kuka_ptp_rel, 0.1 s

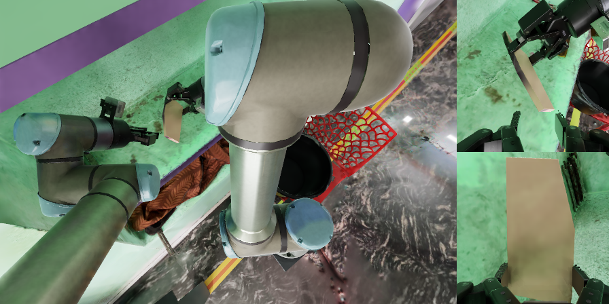R joints 60 -73 129 -155 -39 10, 573 -168 90, 47 64 -61, 36 49 79, 76. L joints 56 -85 126 -162 -110 -162, 473 -41 161, 20 -55 -81, -86 -50 12, 44. Camera 49 -32 745, 35 -26 -90, -59 -81 0

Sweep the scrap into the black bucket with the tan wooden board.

R: GRIP(35.3)
L: PTP_REL {A1 1.47, A2 3.22, A3 -3.56, A4 2.39, A5 -3.81, A6 -4.91}
L: GRIP(44.3)
